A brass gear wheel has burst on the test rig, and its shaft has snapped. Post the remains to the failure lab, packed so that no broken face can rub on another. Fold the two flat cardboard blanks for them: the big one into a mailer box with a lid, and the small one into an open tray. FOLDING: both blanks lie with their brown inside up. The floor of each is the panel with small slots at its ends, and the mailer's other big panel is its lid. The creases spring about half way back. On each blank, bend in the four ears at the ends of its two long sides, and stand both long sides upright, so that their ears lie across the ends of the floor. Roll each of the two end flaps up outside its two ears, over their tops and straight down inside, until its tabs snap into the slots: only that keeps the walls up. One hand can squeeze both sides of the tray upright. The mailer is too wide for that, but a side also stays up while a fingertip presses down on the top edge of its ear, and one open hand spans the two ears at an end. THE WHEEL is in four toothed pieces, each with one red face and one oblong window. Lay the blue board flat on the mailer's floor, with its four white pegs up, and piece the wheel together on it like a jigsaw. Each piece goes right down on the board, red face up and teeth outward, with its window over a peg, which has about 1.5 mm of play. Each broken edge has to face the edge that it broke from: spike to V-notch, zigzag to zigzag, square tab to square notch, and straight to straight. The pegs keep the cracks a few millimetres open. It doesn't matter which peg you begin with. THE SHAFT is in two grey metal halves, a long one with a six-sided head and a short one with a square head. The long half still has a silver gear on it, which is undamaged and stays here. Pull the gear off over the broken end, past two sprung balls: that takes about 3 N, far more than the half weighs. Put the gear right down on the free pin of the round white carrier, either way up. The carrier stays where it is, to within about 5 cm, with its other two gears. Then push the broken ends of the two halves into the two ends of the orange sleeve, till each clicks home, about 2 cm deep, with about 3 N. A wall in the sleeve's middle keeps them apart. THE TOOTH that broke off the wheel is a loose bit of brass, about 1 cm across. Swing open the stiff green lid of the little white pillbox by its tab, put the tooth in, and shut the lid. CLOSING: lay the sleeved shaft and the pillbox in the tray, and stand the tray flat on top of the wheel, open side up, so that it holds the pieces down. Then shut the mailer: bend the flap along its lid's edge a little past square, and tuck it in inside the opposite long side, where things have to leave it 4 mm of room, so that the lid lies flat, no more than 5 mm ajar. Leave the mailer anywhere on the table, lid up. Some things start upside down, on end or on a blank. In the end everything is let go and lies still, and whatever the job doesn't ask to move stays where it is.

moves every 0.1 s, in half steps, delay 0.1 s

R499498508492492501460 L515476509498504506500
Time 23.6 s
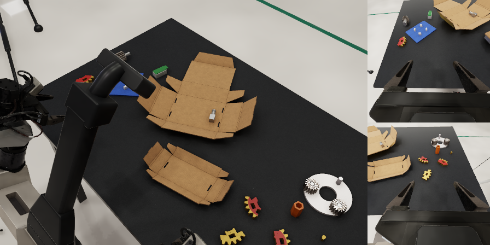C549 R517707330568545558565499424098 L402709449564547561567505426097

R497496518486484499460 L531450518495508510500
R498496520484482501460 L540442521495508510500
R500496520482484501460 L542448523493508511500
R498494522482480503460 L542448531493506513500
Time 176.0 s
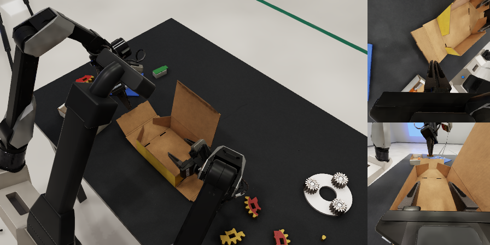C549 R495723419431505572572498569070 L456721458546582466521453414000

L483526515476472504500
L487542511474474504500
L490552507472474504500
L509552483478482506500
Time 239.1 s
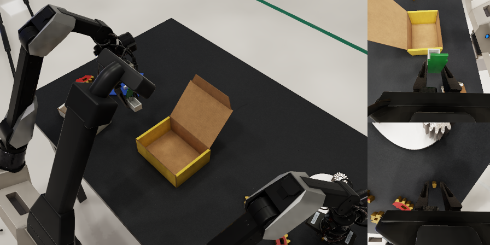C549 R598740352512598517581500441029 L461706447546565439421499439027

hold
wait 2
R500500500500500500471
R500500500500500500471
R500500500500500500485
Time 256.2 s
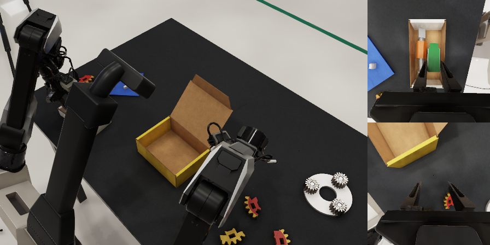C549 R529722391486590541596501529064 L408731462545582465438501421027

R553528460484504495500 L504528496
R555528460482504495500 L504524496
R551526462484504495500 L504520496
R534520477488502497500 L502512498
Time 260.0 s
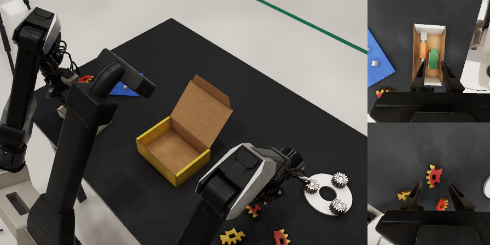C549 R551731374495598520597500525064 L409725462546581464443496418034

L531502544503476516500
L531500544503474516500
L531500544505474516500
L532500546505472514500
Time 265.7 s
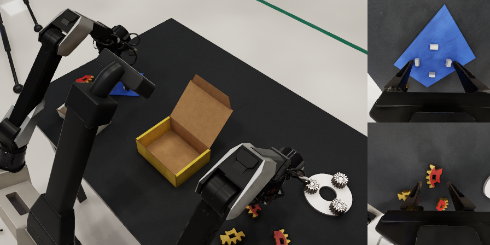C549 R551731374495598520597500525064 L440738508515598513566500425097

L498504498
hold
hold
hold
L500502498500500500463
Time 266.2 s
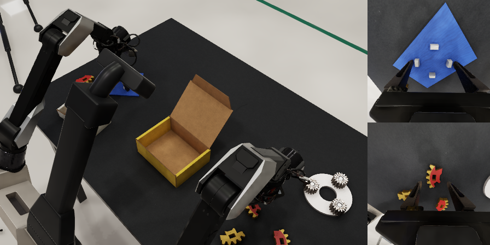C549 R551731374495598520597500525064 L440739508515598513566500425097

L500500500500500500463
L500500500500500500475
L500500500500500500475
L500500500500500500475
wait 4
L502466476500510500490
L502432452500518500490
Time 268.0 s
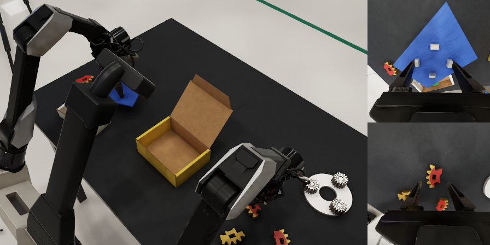C549 R551731374495598520597500525064 L443721481516598509547500412085

L537488431500516498490
L523490458500510498490
L523492458500510498490
L530496450500512500490
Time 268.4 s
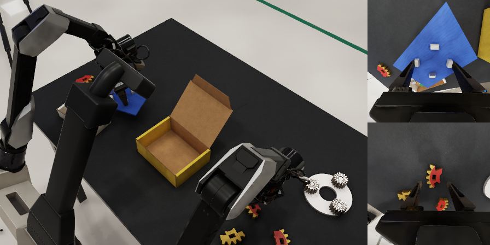C549 R551731374495598520597500525064 L449720471516598508541501409085

L541496433498516498490
L527498458500510500490
L529498458500510500490
L534498449500512500490
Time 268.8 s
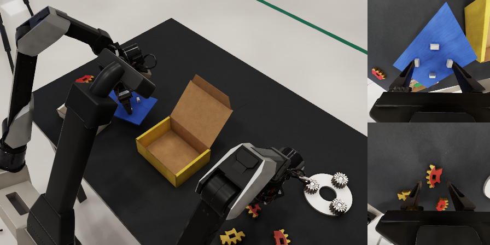C549 R551731374495598520597500525064 L454719461516598507533501406085

L543498435498516498490
L527500460500510498490
L529502460500510500490
L534500449502512500490
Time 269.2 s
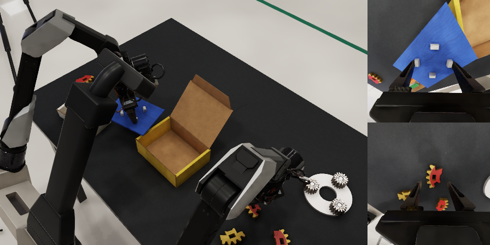C549 R551731374495598520597500525064 L460719451517598505526501403085

L543500433498516498490
L527502456498510500490
L531502460500510500490
L541500453502512500490
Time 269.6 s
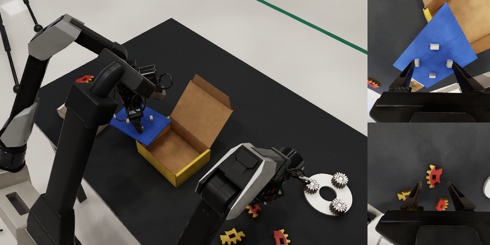C549 R551731374495598520597500525064 L466719442518598503519500402085

L549498438500514498490
L531504460500510500490
L540504467500510500490
L554500466500512500490
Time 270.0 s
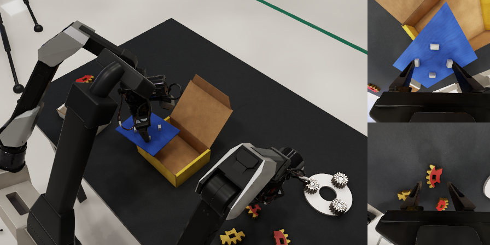C549 R551731374495598520597500525064 L473719432518598503511501401085

L565500459500514498490
L542508471500510500490
L536508477500508500490
L535502483500508500490
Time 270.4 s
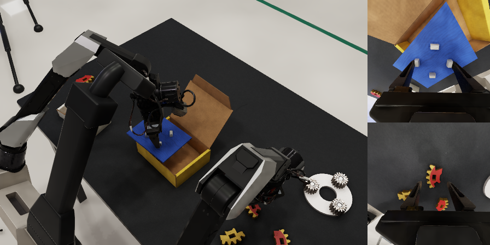C549 R551731374495598520597500525064 L482719427518598501504501400085

L539500483500508498490
L531502488500506500490
L525504488
L521504490500504500490
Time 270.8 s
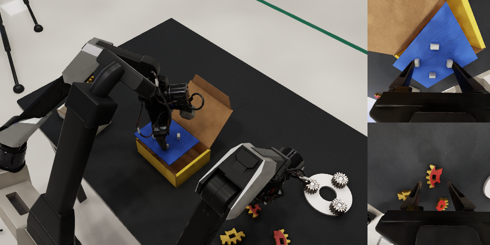C549 R551731374495598520597500525064 L488719424519598500500500400085

L517502491
L517500493500504498490
L517500493
L516500493500504500490
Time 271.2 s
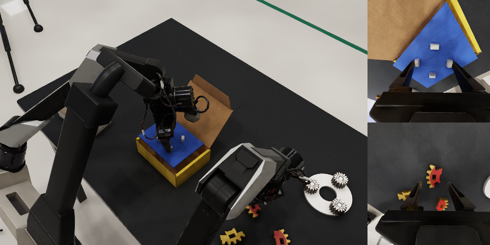C549 R551731374495598520597500525064 L491719423519598500498500400085

L512500495
L508502495
hold
hold
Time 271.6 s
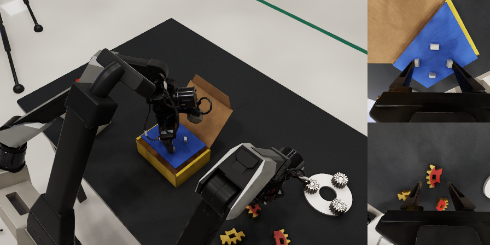C549 R551731374495598520597500525064 L493720422518598500497500400085

L502496502
L502496500
hold
hold
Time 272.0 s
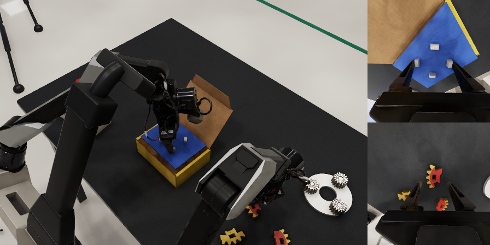C549 R551731374495598520597500525064 L493720422518598500496500400085

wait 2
L498508502500498500490
L496516502500496502490
L494524502
L498526502
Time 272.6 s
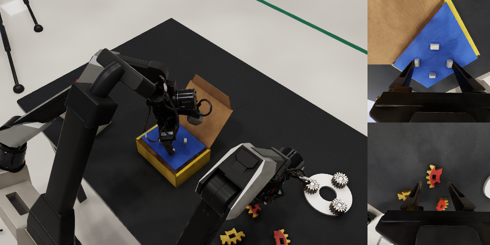C549 R551731374495598520597500525064 L493721421518598500496500400085

L498540504
L498546504
L494536506
L494530504
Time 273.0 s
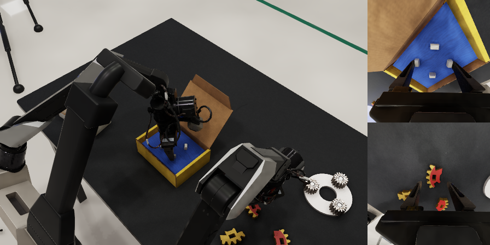C549 R551731374495598520597500525064 L493728421518598500497501400085

L498526504
L498526504
L498524504
L498520504
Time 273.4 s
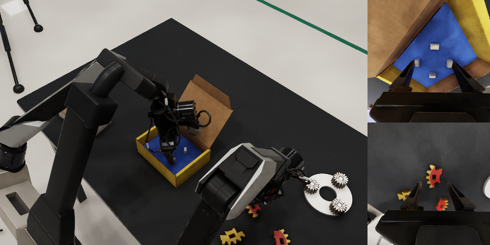C549 R551731374495598520597500525064 L493733421518598500497501400085

L496516502
L498516502
L498518502
L498520502
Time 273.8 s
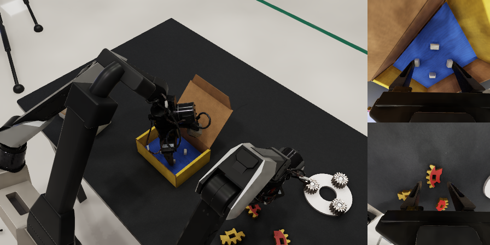C549 R551731374495598520597500525064 L493735421518598500497501400085

L496518502
L498512502
L498508502
L498506502
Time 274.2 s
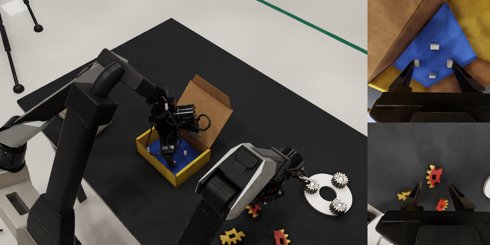C549 R551731374495598520597500525064 L493737422518598500498501400085

L498506502
L498506502
L498506502
L498504500
hold
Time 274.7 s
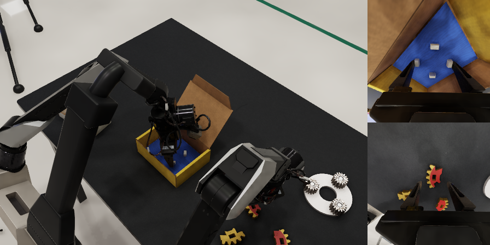C549 R551731374495598520597500525064 L493738422518598500498501400085

hold
hold
R496516504 L500500500500500500514
R493532509 L500500500500500500509
R492544507 L500478500500500500506
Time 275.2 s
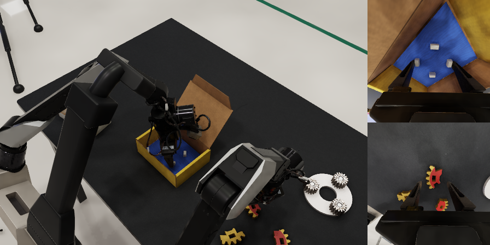C549 R551732375495598521597499525064 L493738422518598500498501400087

R494546504 L500456498
R496530502 L504460500
R496514498 L506462498
R500504498 L502464500
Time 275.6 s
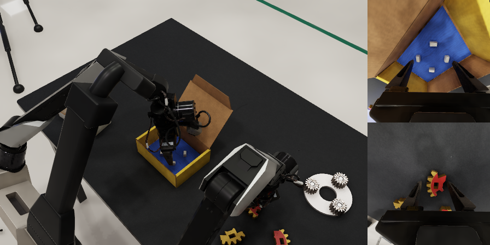C549 R550739376495598520597500525064 L492733422517599500497500400094

L504464500
L504470500
L504478500
L502482498
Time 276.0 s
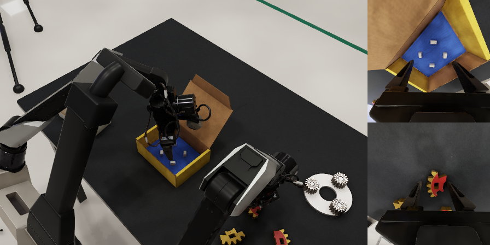C549 R550739376495598520597500525064 L493726422518598500497500400094

L502484498
L502484498
L502484500
L502488500
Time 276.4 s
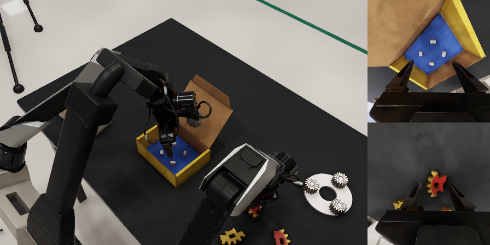C549 R550740376495598520597500525064 L493723422518598500497500400094

L504494498
hold
hold
hold
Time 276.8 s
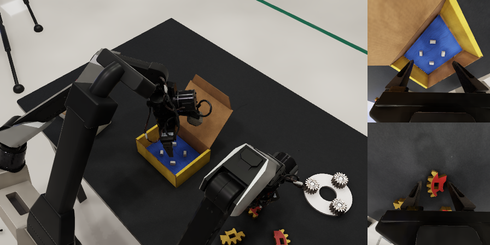C549 R550740376495598520597500525064 L493722422518598500497500400094

hold
hold
hold
hold
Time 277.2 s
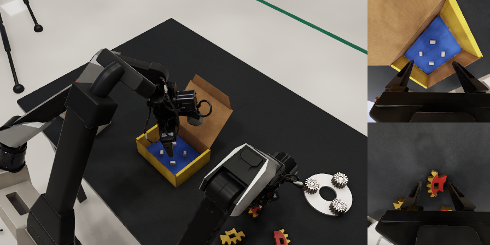C549 R550740376495598520597500525064 L493722422518598500498500400094

R500500500500500500460
R500500500500500500460
R500500500500500500464
R498500500500500500476
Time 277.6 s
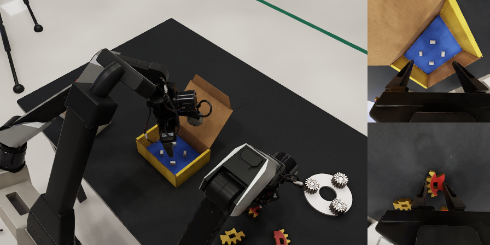C549 R550740376495598520597500525039 L493722422518598500498500400094

R500500500500500500476
R500500500500500500476
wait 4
R490478507500504500490 L480494522500496500471
R479456514500506500490 L457490543500490500471
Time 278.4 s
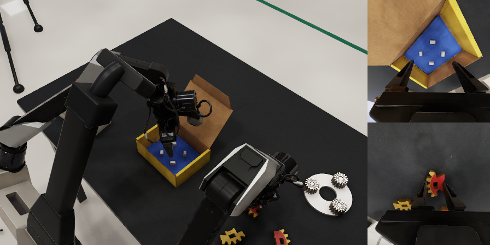C549 R550740376495598520597500524039 L493723422518598500498501400088

R473440520502506500490 L444480560500486500484
R490448521506504496490 L461474547500490498500
R484454525506504496490 L463476543500490498500
R468454530502506498490 L455482547500488498500
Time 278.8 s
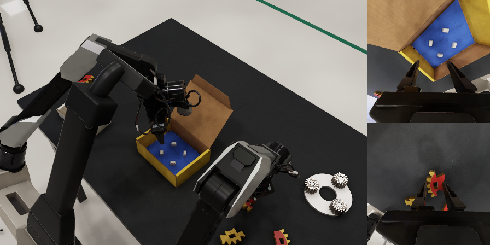C549 R545733378495598518598501520039 L485721430517599502504501400066

R457448539504504498490 L444484558500488500500
R476460528506502498490 L463480541500492498500
R474466528506502498490 L463482541500490496500
R462466531504508498490 L455488546498490498500
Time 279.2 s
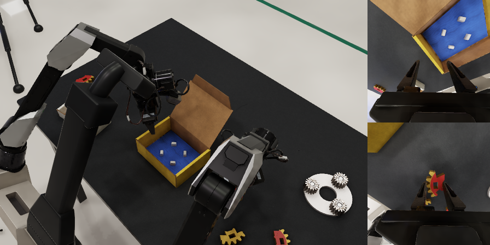C549 R538727383496598518599501516039 L477719438517598503511501401066

R449460542504506500490 L442488559500488500500
R472468528 L463484541502490498500
R470478530506502498490 L461488539500490498500
R459486535504506498490 L453494546500490498500
